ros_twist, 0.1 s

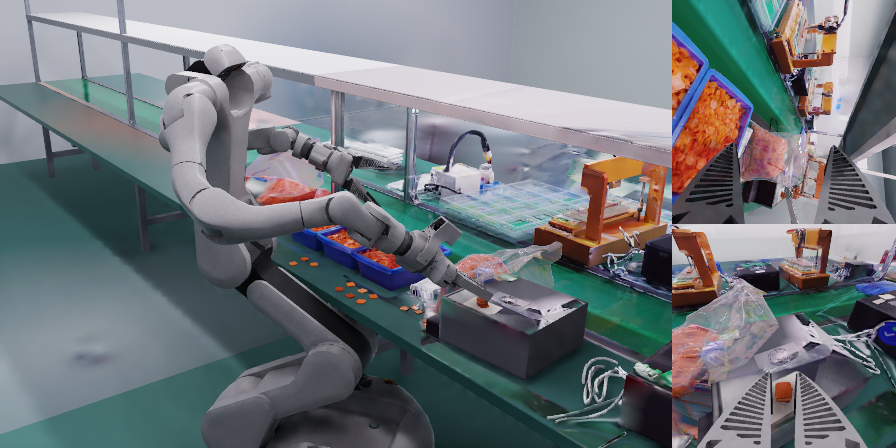R 719 -153 160, 66 48 -57, 58 -81 0, 31. L 371 246 257, 94 -3 -34, 34 1 94, 119. Camera 908 -1672 869, -32 88 -34, 94 34 0

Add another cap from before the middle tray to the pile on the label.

right_twist: {linear: {x: -0.001, y: 0.005, z: 0.018}, angular: {x: 0.00, y: 0.00, z: 0.00}}
right_gripper: {position: 0.033}
left_twist: {linear: {x: 0.000, y: 0.000, z: 0.000}, angular: {x: 0.00, y: 0.00, z: 0.00}}
left_gripper: {position: 0.119}
